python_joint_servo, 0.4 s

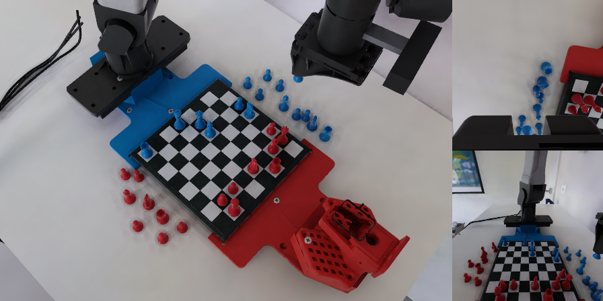R joints 31 98 61 -52 0 23, 208 144 82, 2 1 -100, 14 -99 -1, 5. Camera 377 -208 560, -30 34 -89, 75 66 0
arm.servo_j([0.538, 1.709, 1.065, -0.909, 0.000, 0.399])
arm.gripper.move(0.005)

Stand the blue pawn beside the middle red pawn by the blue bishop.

arm.servo_j([0.603, 1.840, 0.992, -0.722, -0.002, 0.449])
arm.gripper.move(0.000)
